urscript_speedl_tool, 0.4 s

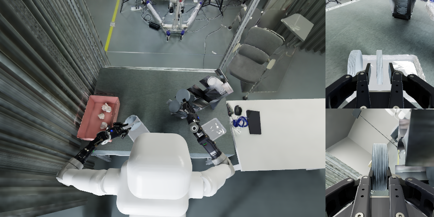R 166 918 512, -29 0 96, 59 79 17, 23. L -235 1103 396, 68 50 54, 62 0 -78, 37. Camera 1223, 1 90 44, 100 -2 0

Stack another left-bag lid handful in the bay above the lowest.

speedl(in_tool([0.000, 0.032, -0.012, 0.01, 0.03, -0.01]), a=5) # right
rq_move(255) # right
speedl(in_tool([-0.032, -0.002, 0.035, 0.00, 0.00, 0.00]), a=5) # left
rq_move(154) # left
